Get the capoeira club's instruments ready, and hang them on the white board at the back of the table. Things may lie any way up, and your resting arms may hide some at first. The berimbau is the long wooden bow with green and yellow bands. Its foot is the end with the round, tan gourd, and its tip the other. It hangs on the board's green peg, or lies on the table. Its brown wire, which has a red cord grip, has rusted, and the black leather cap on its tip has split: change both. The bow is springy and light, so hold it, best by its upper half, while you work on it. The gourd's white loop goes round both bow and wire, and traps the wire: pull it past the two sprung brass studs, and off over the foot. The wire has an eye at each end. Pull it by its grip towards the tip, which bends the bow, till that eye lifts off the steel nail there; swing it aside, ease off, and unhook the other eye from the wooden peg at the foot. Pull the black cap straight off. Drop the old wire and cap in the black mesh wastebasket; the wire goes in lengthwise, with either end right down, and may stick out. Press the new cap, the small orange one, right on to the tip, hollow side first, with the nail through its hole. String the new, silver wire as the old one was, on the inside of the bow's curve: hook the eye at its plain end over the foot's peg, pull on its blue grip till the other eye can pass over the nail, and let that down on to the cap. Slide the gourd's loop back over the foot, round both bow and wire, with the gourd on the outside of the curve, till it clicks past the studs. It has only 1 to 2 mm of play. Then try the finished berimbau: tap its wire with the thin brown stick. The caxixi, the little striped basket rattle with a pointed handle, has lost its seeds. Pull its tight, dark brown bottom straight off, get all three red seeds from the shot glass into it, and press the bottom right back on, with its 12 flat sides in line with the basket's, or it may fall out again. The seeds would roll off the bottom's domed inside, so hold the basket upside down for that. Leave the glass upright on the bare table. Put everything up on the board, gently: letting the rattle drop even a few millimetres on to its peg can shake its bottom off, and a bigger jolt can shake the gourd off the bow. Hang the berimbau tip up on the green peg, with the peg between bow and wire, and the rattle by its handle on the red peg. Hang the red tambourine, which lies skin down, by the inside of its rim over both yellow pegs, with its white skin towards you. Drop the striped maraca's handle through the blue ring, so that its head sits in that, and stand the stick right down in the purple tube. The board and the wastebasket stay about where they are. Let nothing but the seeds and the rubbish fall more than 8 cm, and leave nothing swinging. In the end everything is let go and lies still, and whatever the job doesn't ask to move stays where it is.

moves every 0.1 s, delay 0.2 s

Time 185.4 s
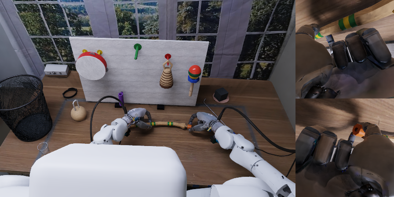C546 R552733428453587513472499404021e600662303 L503734433544590505488500599014e417678323

R488500501
R489500501
R492500501
R495499500
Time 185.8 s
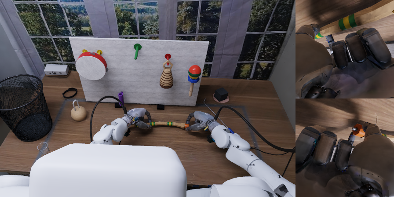C546 R549733429453587513472499404021e599663304 L502734433543590505487500599014e417678323

R495500499
R495500499
R495500499
R495500499
R496500499
R496499499
R496499499
R496499499
R496500499
R496500499
R497499499
R497499500
R496500500
R497500499500499500521
R497499499500499500521
R497499499500499500515
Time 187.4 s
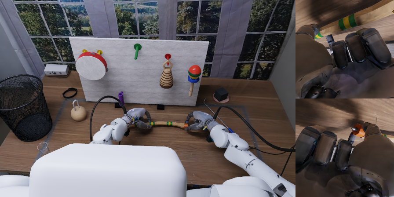C546 R549733430454588513472499404021e598663304 L502734433543590506487500599014e417678323

R502500501 L496501502
R504501501 L495502503
R504501501 L496501503
R503501501 L496501502
